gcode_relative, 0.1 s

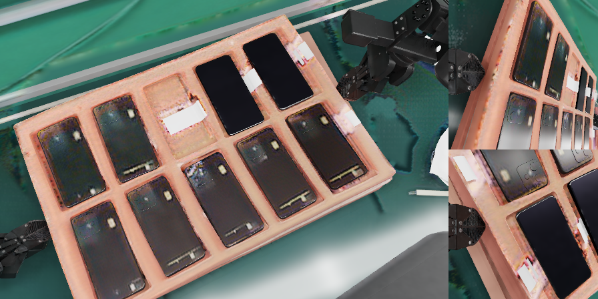R 431 -341 92, 19 33 -93, 88 -48 1, 0. L 435 258 74, 27 -76 -59, -94 -34 0, 0. Camera 152 56 839, 34 -17 -93, -45 -89 0

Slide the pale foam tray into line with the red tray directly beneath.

T1 G91 G1 X0.1 Y-5.8 Z-3.4 A-0.6 B0.2 C-0.4 S0.0
T2 G91 G1 X-0.3 Y5.1 Z-4.8 A0.7 B0.5 C0.5 S0.0
